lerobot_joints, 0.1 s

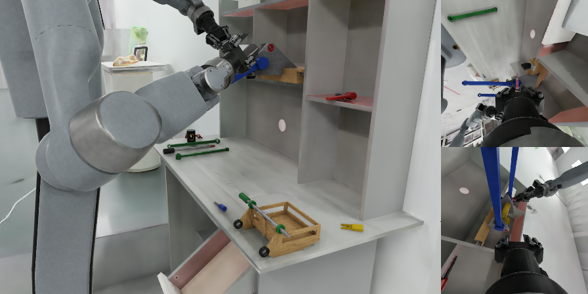R joints -57 49 -13 119 -86 -19 8, 495 -15 427, 74 56 37, -56 20 80, 45. L joints 101 39 -43 -97 112 20 -39, 531 174 391, 30 -71 -64, 91 1 41, 18. Camera 25 -881 410, 38 88 -28, 92 -40 0
{"right_j1.pos": -56.6, "right_j2.pos": 49.1, "right_j3.pos": -13.0, "right_j4.pos": 118.5, "right_j5.pos": -85.8, "right_j6.pos": -18.8, "right_j7.pos": 8.4, "right_grip.pos": 45, "left_j1.pos": 101.4, "left_j2.pos": 38.5, "left_j3.pos": -43.2, "left_j4.pos": -96.6, "left_j5.pos": 112.1, "left_j6.pos": 20.1, "left_j7.pos": -38.9, "left_grip.pos": 17}

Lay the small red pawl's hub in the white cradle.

{"right_j1.pos": -56.6, "right_j2.pos": 49.1, "right_j3.pos": -13.0, "right_j4.pos": 118.5, "right_j5.pos": -85.8, "right_j6.pos": -18.8, "right_j7.pos": 8.4, "right_grip.pos": 44, "left_j1.pos": 99.5, "left_j2.pos": 37.6, "left_j3.pos": -42.2, "left_j4.pos": -96.5, "left_j5.pos": 112.1, "left_j6.pos": 20.1, "left_j7.pos": -40.6, "left_grip.pos": 23}
